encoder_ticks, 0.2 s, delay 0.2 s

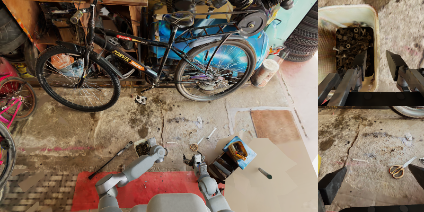R joints -90 65 21 115 22 -27 8, 418 -200 227, 80 15 -59, 17 -98 -2, 101. L joints 33 -74 33 -73 -93 14 -73, 500 94 86, 38 21 -90, 32 -94 -9, 33. Camera 72 56 1521, 49 -3 -87, -2 -100 2
1022,2792,2284,3360,2304,1742,2143,101,2423,1209,2422,1213,994,2213,1223,33

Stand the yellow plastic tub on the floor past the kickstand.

1022,2792,2284,3360,2304,1742,2143,101,2419,1204,2427,1240,998,2211,1244,34
